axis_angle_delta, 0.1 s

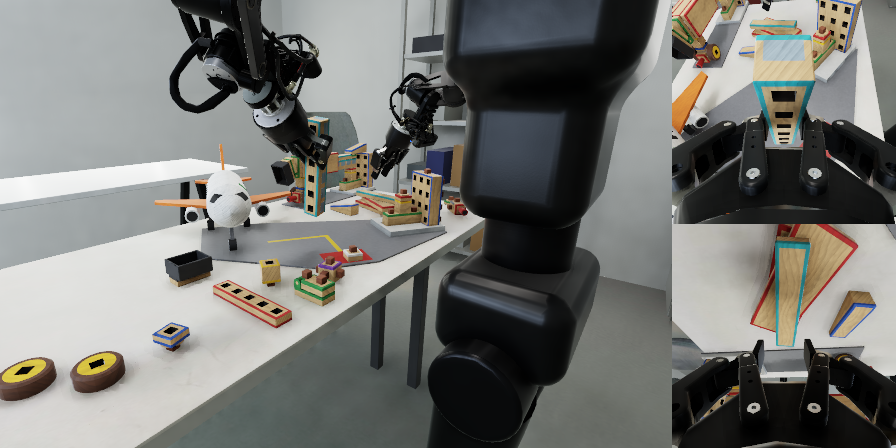R 486 -352 109, 51 -9 -85, 11 99 -4, 45. L 359 68 201, 22 -77 -60, -98 -15 -16, 32. Camera -131 587 296, 62 -73 -29, -77 -64 0

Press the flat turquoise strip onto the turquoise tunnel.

right position: -0.4 0.2 -0.9; rotation: 0.53 0.47 -0.70 2.1; gripper: 4.5
left position: 0.0 0.0 0.0; rotation: 0.34 -0.05 0.94 0.1; gripper: 0.0
